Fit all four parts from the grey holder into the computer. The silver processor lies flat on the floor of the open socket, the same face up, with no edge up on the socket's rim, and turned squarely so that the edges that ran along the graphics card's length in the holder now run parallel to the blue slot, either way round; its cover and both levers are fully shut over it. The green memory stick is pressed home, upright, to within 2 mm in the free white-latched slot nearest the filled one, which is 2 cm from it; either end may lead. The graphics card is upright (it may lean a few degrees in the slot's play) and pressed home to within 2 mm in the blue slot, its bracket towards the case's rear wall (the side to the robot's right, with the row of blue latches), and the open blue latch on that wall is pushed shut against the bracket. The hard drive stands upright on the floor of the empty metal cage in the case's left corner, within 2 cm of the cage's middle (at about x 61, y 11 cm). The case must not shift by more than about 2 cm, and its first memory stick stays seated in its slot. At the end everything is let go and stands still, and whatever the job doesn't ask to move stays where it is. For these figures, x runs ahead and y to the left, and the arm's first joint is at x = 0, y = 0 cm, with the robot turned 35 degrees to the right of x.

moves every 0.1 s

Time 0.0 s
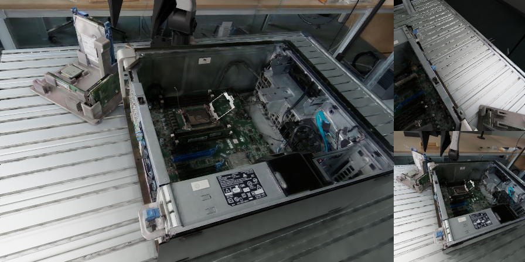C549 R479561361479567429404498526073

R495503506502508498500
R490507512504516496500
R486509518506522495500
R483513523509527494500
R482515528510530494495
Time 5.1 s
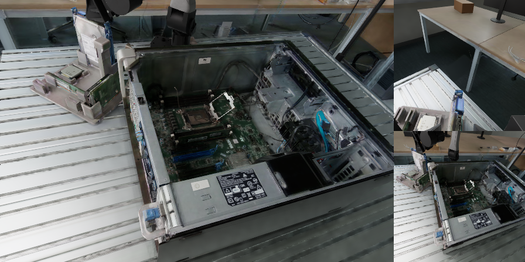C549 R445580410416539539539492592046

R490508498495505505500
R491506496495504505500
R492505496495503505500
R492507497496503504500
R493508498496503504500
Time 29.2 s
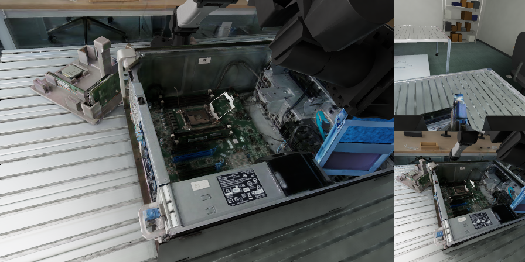C549 R581553318598519495497489401018

R506503508496501507490
R507507506498501506490
R506511503500501505490
R505514501501500503490
R505515500502500502490
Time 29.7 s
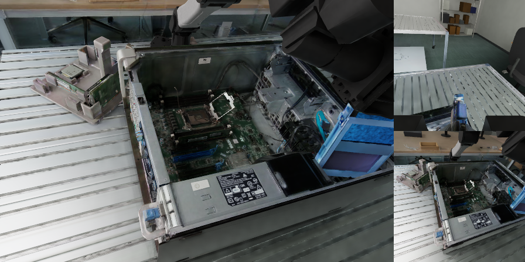C549 R582554319597524492496485401018

R504514500
R504516499503499501490
R505518498504499501490
R505521497504499501490
R505518498504498501490
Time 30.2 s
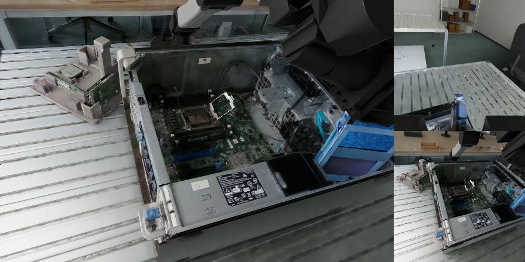C549 R583558317596526492495487401018

R504511501502498500490
R503504503
R503501505
R503501505
R503501505
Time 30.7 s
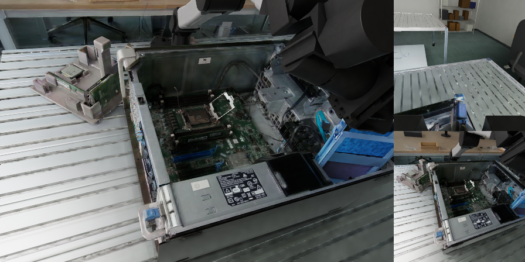C549 R583561317596527492495489401018

R502499504
R502495505
R502492505
R502492505
R501491505
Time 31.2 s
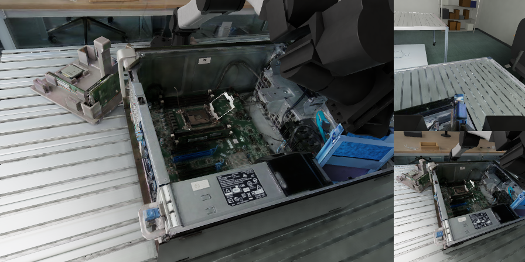C549 R584563316596527493496489401018

R502491505
R501490505
R501490505
R501490505
R501490504
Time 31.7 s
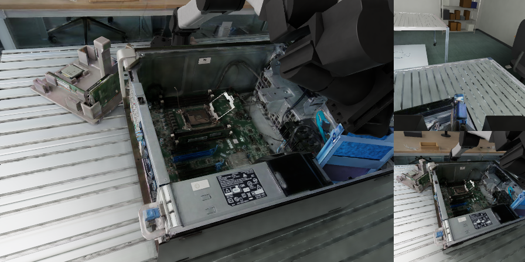C549 R584562317596527494497489401018

R501492504
R500494503
R500496502
hold
hold
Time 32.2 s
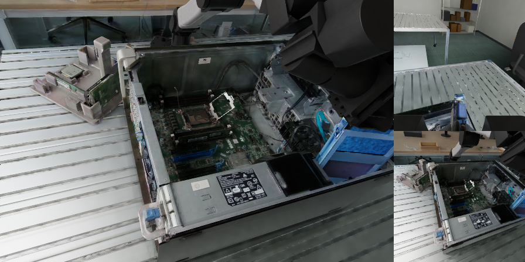C549 R584560317596526494497487401018

R501502500
R501502500
R500508498503500500490
R500513496504500500490
R500523494506500501490
R501533492507500502490
R501543492508500504490
R501552491508501506490
R501553491508501506490
R500559491509501507490
R500564491510501508490
R500568491510501509490
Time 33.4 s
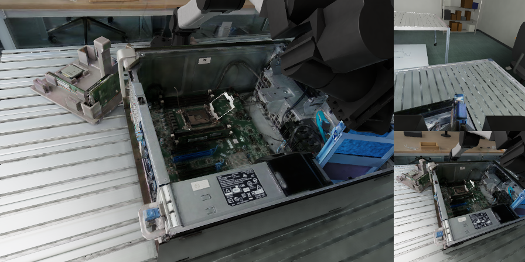C549 R584563317596527494498488401018

R499566491510502509490
R499561492510502508490
R498556493510502507490
R497556492511502507490
R497559492511502507490
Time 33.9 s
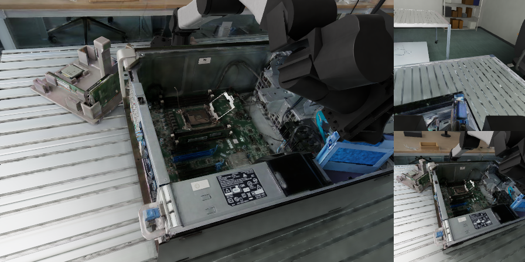C549 R584567316596529495498489401018

R497560492512502506490
R497557493511502506490
R497554493511502506490
R497554493511502506490
R497553494511502506490
R497552494511502506490
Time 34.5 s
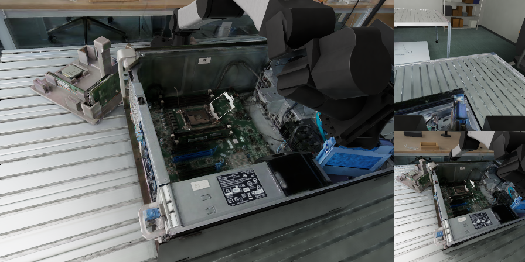C549 R584570316595530496498491400018

R497551494510502506490
R497549494510502505490
R497541496509502505490
R497528498506502504490
R497514499504502503490
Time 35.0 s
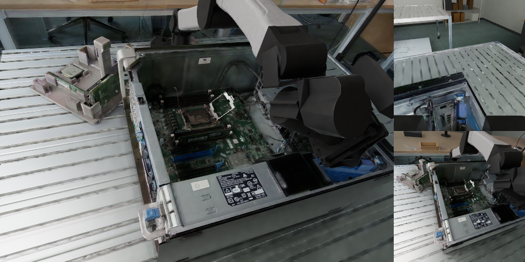C549 R584582315594533498498498400018

R497503500
R497501500
R497501500
R497501500
R497501500
R497501500
R497501500
R497501500
R497501500
R498501501
R498501501
R498501501
R498501501
hold
R499500502
R499500502
R499500502501500500514
R499498502501500500510
R499496502501500500515
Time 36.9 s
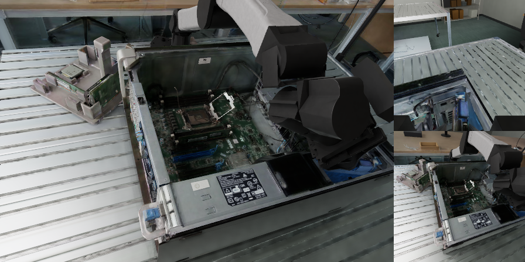C549 R583583315593536497496501400031

R501491500
R491471504494500496512
R480452508491500494510
R470446510493504497510
R463446510498508499505
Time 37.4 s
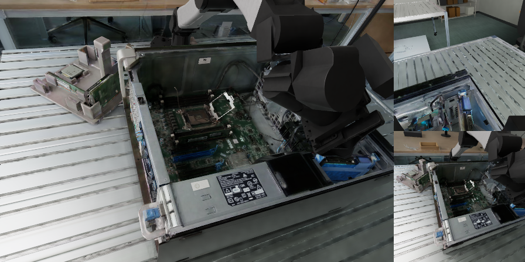C549 R577575319592538493491502400044

R473461504497507499500
R475480503500510502500
R475494502503513505500
R469500501504518506505
R466494499501520506505
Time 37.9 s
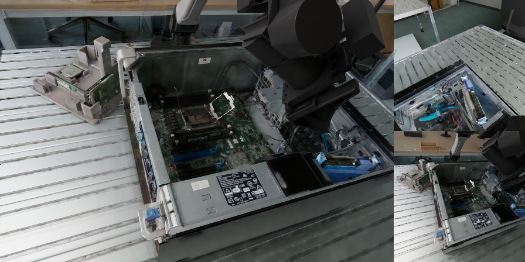C549 R564570325586548481473512404048

R460487496497523506505
R460480489493523506500
R461479488492523506500
R462482487492523506500
R460487489494523506500
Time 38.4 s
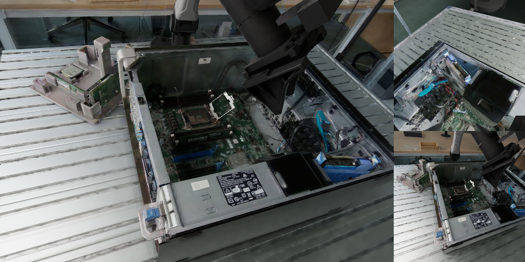C549 R547567331569561461443512418050

R458489490495523506500
R471489486493516504500
R470490489494515504505
R468491493495516504505
R472493494496513503500
